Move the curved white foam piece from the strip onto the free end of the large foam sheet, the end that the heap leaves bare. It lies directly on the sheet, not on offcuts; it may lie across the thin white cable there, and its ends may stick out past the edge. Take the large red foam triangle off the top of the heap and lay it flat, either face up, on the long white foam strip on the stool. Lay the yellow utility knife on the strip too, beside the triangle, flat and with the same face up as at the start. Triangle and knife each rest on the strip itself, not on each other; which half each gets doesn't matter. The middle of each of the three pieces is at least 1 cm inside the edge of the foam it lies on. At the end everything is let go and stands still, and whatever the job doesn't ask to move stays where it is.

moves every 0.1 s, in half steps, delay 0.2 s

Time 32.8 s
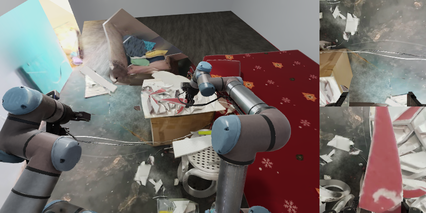C547 R545708434481598503496496600061 L407644362498588547400498499088

R551554296497474474490
R543568299497474474490
R531582316499478479490
R523590332499482484490
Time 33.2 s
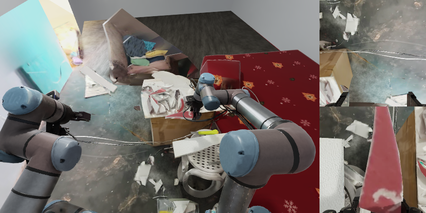C547 R552713409491600500485499599061 L407644362498588547400498499088

R515586359501488489490
R509578381501492494490
R507562410
R504546434
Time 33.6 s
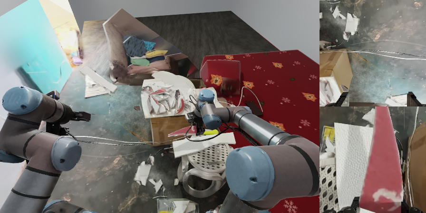C547 R554723390498600499479500598061 L407644362498588547400498499088

R502530457
R501516474
R500508487
R501502494
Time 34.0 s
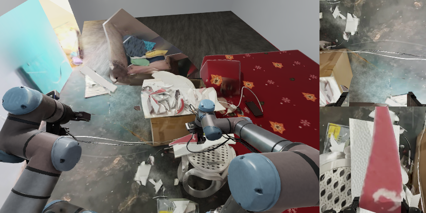C547 R555729382498600499478500597061 L407644362498588547400498499088

hold
hold
hold
hold
